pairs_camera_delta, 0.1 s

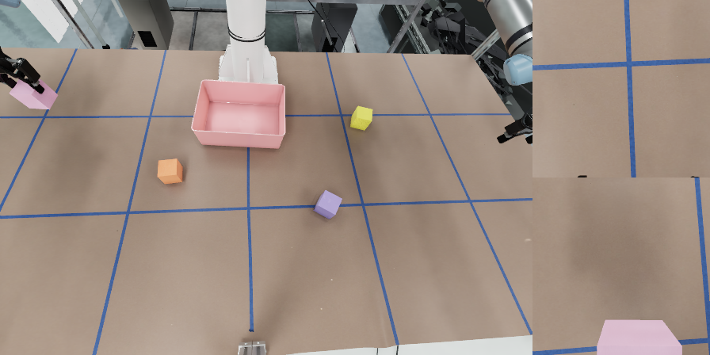R -701 -261 626, -5 41 91, -100 -5 -4, 60. L 747 -110 640, -3 41 91, -100 0 -3, 87. Camera 698, 5 -41 -91

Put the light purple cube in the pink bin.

R: position x=+77 y=-20 z=-42 rotation rx=-0.5 ry=+0.2 rz=+0.4 grip=-41
